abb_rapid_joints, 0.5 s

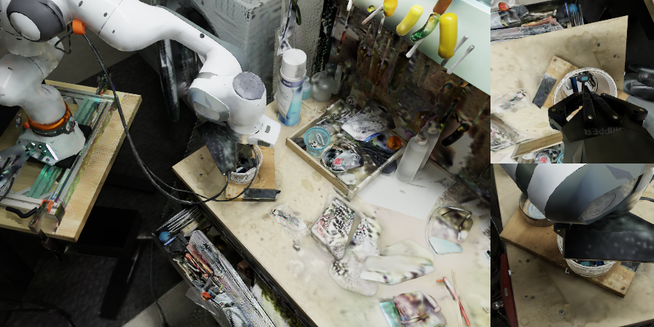R joints -10 22 2 -103 6 120 -52, 615 -65 48, -9 10 -99, -64 76 14, 0. Camera 791 -768 1068, -13 56 -82, 98 22 0
MoveAbsJ [-10.1,21.9,2.3,-102.8,6.3,119.5,-52.0], vmax, fine, tool0;
g_MoveTo 0.0;

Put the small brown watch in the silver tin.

MoveAbsJ [-10.2,21.3,2.3,-105.2,6.7,122.8,-52.1], vmax, fine, tool0;
g_MoveTo 23.4;
